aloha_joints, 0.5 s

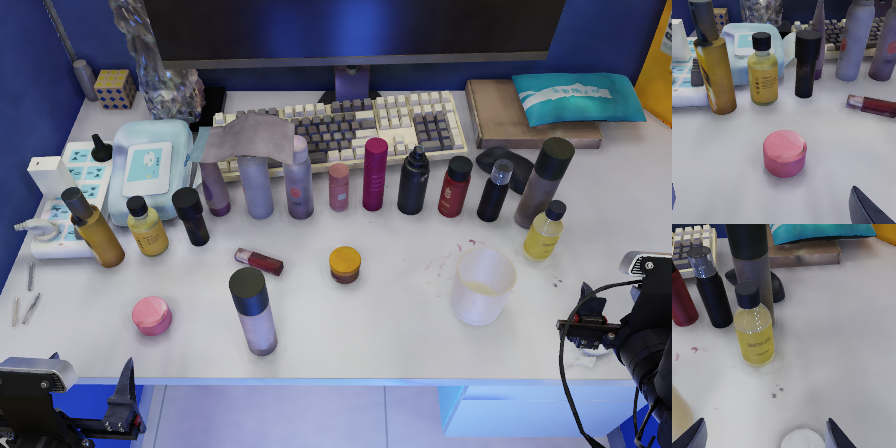R joints -4 62 22 19 -3 2, 348 -312 135, 92 0 -40, -2 -100 -4, 59. L joints -2 1 1 -10 -2 1, 240 295 114, 97 -3 -23, -3 -100 1, 88. Camera 5 -2 710, 60 3 -80, 4 -100 -1
[-0.043, 0.019, 0.014, -0.182, -0.036, 0.012, 1.00, -0.078, 1.074, 0.380, 0.330, -0.060, 0.034, 0.67]

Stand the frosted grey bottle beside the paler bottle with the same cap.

[-0.043, 0.019, 0.014, -0.182, -0.036, 0.012, 1.00, -0.066, 1.412, 0.805, 0.076, -0.115, -0.037, 0.67]
